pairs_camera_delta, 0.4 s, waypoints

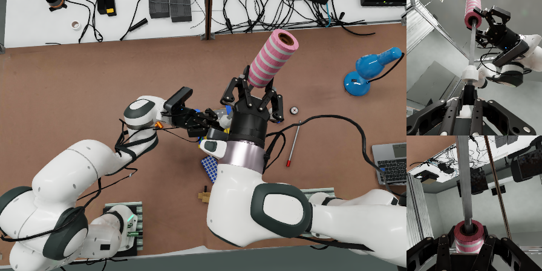R 126 -138 501, 24 -93 30, -93 -30 -19, 57. L 54 -23 701, 83 27 -48, -53 64 -56, 23. Camera 1203, 0 -14 -99

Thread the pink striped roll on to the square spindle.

R: position x=+7 y=+1 z=-3 rotation rx=+0.6 ry=+0.8 rz=-1.4 grip=-41 | L: position x=+0 y=+2 z=+3 rotation rx=-0.1 ry=-0.2 rz=-0.1 grip=-23
